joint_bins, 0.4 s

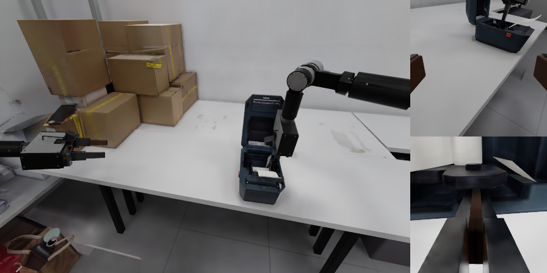R joints 17 81 -13 -58 103 87 -33, 677 -254 101, 12 -3 -99, 98 -18 12, 0. L joints -57 73 114 -120 -76 -82 -29, 606 313 199, 32 -92 -22, -93 -35 10, 74. Torso joints 372. Base. Camera 124 0 534, 85 0 -52, 0 -100 0

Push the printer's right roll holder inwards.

127 132 129 132 128 129 128 0 128 128 128 128 128 128 128 255 128 128 128 128
